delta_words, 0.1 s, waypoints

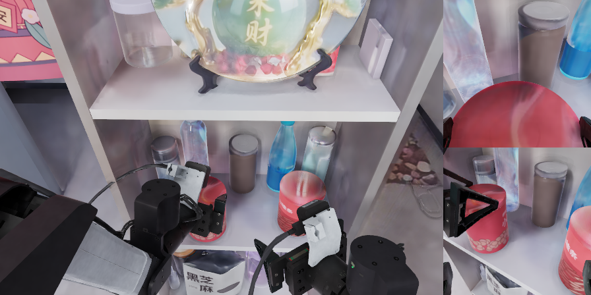R 93 467 295, -47 27 84, 88 0 48, 97. L -54 499 413, 33 35 87, 93 1 -36, 90. Camera 625, -2 67 74, 100 3 0

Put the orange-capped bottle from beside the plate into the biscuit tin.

R right 0 tipaway 0 open 1 L up 10 away 2 ccw 1 tipright 1 open 8
